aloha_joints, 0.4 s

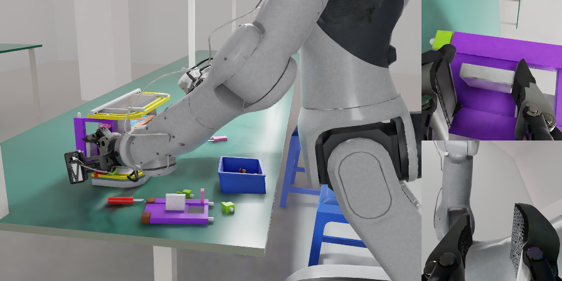R joints -44 -61 17 -74 64 19 72, 252 61 217, -45 89 6, -62 -27 -74, 32. L joints 56 -53 -25 -69 -50 -22 5, 535 185 100, 87 -43 -23, 21 -10 97, 44. Camera -28 1159 452, 25 -92 -29, -97 -26 0
[0.982, -0.918, -0.443, -1.207, -0.871, -0.387, 0.087, 0.37, -0.761, -1.069, 0.291, -1.292, 1.111, 0.334, 1.251, 0.27]

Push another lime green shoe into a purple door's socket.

[1.005, -0.893, -0.439, -1.251, -0.857, -0.396, 0.112, 0.00, -0.761, -1.069, 0.291, -1.292, 1.111, 0.334, 1.251, 0.28]
